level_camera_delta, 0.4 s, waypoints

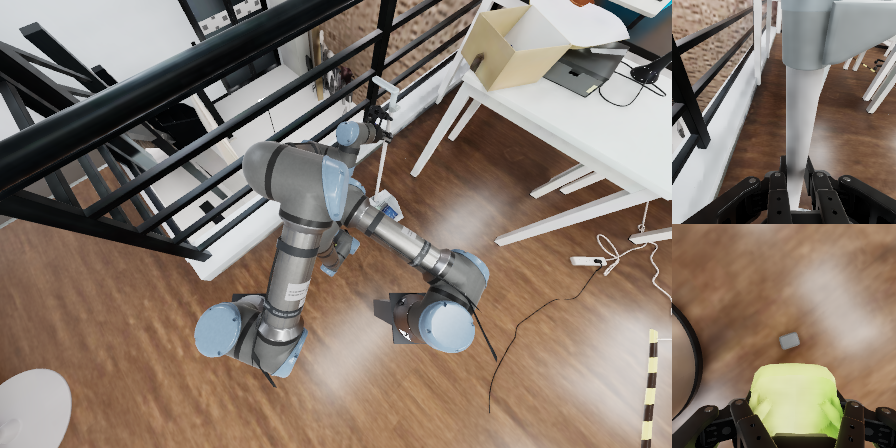R -21 1232 296, 0 100 -1, 7 -1 -100, 71. L 230 708 676, 64 56 53, 70 -14 -70, 21. Camera 1322, 0 94 33, 100 0 0

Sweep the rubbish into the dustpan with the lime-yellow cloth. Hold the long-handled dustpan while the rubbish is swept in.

R484502487501511500490 L500500500500500500480
